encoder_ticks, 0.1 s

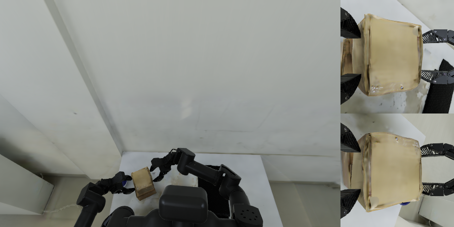R joints -50 -13 73 -88 -3 32 59, 352 168 214, -22 59 -78, 92 40 4, 61. L joints 38 44 21 -123 2 20 -61, 293 301 212, 30 -57 -77, -91 -42 -4, 60. Camera -54 39 1388, 63 2 -78, 3 -100 0
1479,1902,2876,1051,2008,2414,2720,61,2484,2548,2286,651,2067,2275,1359,60

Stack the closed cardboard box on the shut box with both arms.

1484,1916,2880,1062,2011,2410,2712,60,2486,2546,2286,665,2070,2253,1355,60
